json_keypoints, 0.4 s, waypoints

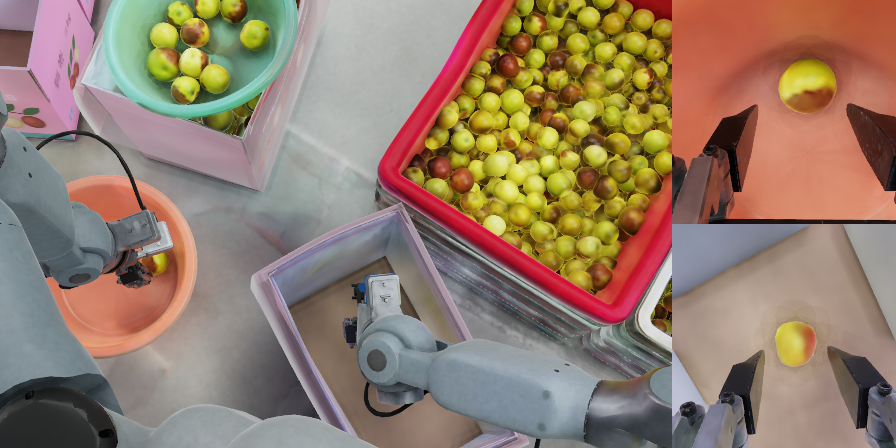R 282 51 61, 19 17 -97, 50 -87 -5, 44. L 229 416 65, 17 -1 -99, -70 -70 -11, 57. Camera 105 27 1444, 21 10 -97, 42 -91 0
{"right": {"points": [258.8, 30.9, 177.5, 265.6, 78.8, 63.1, 297.4, 23.3, 59.7]}, "left": {"points": [208.6, 418.0, 183.3, 201.5, 389.2, 60.8, 255.6, 443.2, 69.1]}}

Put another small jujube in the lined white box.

{"right": {"points": [272.1, 34.0, 331.5, 279.0, 83.3, 217.6, 311.6, 26.8, 213.8]}, "left": {"points": [220.9, 417.1, 342.3, 214.3, 387.7, 219.9, 268.5, 442.1, 228.3]}}
